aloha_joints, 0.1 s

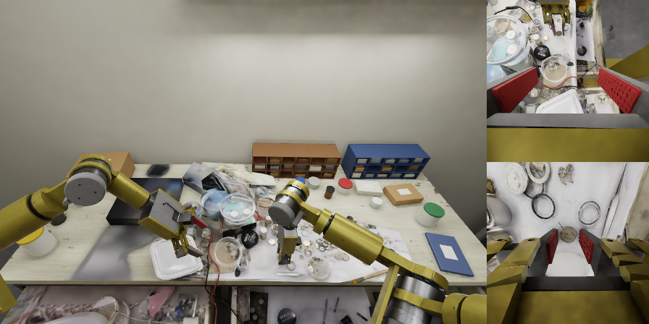R joints -60 104 -145 67 16 -95 -35, 460 -132 15, 1 0 -100, -100 -1 -1, 33. L joints -124 -68 145 -111 -57 78 25, 418 121 188, 0 -57 -82, -100 0 0, 83. Torso joints 268. Base. Camera 58 -2 808, 75 1 -66, 1 -100 0
[-2.163, -1.191, 2.534, -1.933, -0.995, 1.363, 0.440, 1.00, -1.055, 1.812, -2.531, 1.170, 0.284, -1.650, -0.607, 0.40, 0.268, 0.000, 0.000, 0.000]

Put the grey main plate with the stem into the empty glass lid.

[-2.163, -1.191, 2.534, -1.934, -0.995, 1.363, 0.440, 1.00, -1.055, 1.813, -2.530, 1.171, 0.281, -1.651, -0.605, 0.33, 0.268, 0.000, 0.000, 0.000]
